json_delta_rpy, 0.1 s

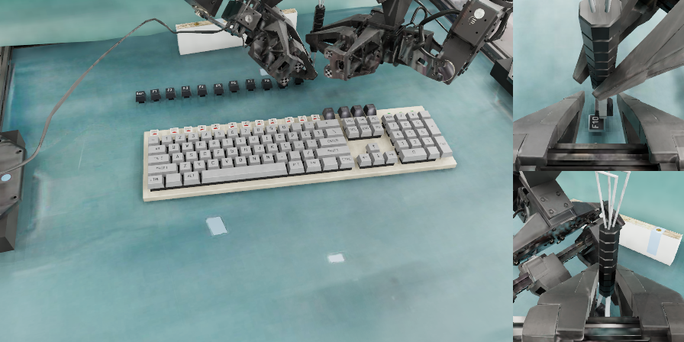R 154 -71 101, 77 63 -11, 63 -77 -2, 11. L 154 -67 36, -5 -76 -65, -100 7 -1, 27. Camera -447 179 487, 65 -17 -74, -24 -97 1

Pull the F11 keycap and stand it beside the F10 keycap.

{"right": {"grip": 0.00}, "left": {"position": {"x": -0.1, "y": 0.0, "z": -0.7}, "grip": 0.43}}
